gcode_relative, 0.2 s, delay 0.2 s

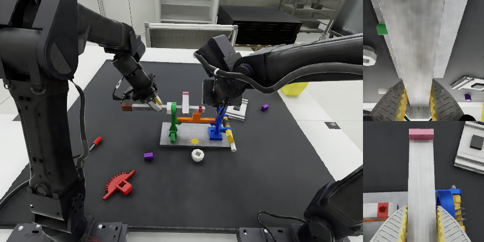R 340 -71 195, 73 -2 -68, -2 -100 1, 20. L 361 110 138, 0 -54 -84, 100 1 0, 16. Camera -155 38 522, 76 -1 -65, 2 -100 4

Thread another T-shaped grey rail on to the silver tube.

T1 G91 G1 X-0.3 Y-0.3 Z-0.8 A0.0 B-0.2 C-0.1 S0.0
T2 G91 G1 X0.0 Y0.0 Z0.0 A0.0 B0.0 C0.0 S0.0
